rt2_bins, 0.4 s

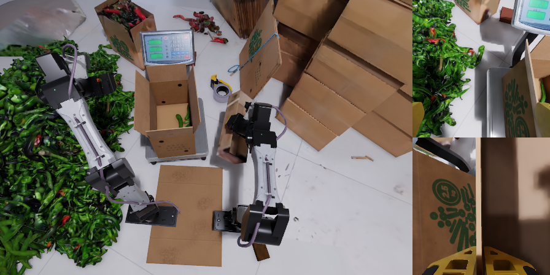R 347 -114 327, 62 47 -63, -7 -77 -64, 3. L 366 374 471, 74 5 -68, 20 -97 15, 94. Camera -116 -36 1073, 46 2 -89, 8 -100 2

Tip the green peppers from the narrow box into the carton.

0 125 117 93 99 130 131 255 128 128 128 128 128 128 0
